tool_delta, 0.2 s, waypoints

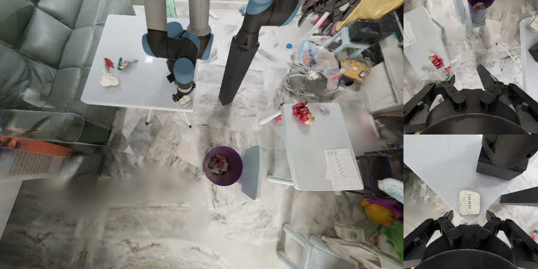R -114 657 391, -15 97 21, 78 -1 62, 85. L 427 370 515, -1 100 -2, -94 -1 33, 85. Camera 1483, -1 98 22, 100 1 0

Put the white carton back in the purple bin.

R501500501500500500501 L500500500
